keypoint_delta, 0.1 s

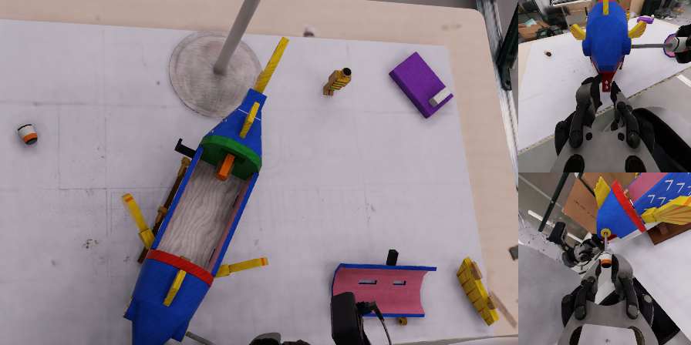R 192 736 -13, -96 18 22, 29 68 67, 18. L 59 779 -16, 35 22 91, 93 3 -36, 14. Camera 852, 26 92 28, 96 -27 0

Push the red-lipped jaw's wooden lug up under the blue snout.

R500500500505513513495487488 L500497500487500505512500495
